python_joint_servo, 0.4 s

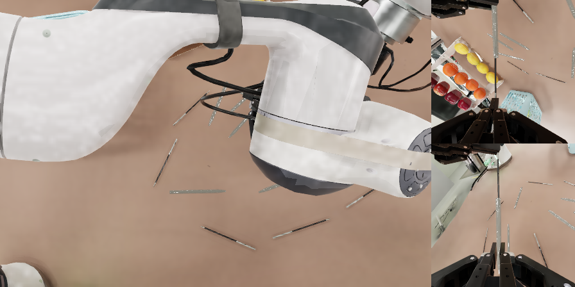R joints 15 27 17 -110 44 110 -97, 367 -89 159, -59 50 -64, 81 38 -45, 8. L joints -49 30 -30 -93 55 85 9, 350 37 259, 57 51 -64, -82 34 -46, 2. Camera 7 -2 851, 39 14 -91, 8 -99 -12
right.servo_j([0.269, 0.464, 0.299, -1.918, 0.765, 1.928, -1.698])
right.gripper.move(0.008)
left.servo_j([-0.864, 0.524, -0.528, -1.624, 0.967, 1.481, 0.160])
left.gripper.move(0.002)

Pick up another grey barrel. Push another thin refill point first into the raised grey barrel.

right.servo_j([0.292, 0.467, 0.322, -1.861, 0.784, 1.917, -1.635])
right.gripper.move(0.000)
left.gripper.move(0.025)
